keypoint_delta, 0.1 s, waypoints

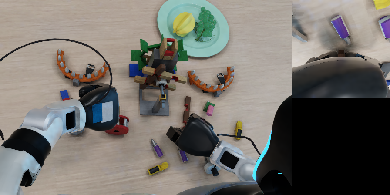R 245 716 239, 6 93 37, -99 1 14, 13, tips -32 76 131, -33 95 124, -59 42 53. L -12 615 250, -29 89 36, 96 29 5, 21, tips 25 69 118, 25 98 120, 54 44 49. Camera 728, 17 89 42, 98 -19 0

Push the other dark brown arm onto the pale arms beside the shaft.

R509470500482502502508501498 L494494513527510483506515472t500499500i500501500
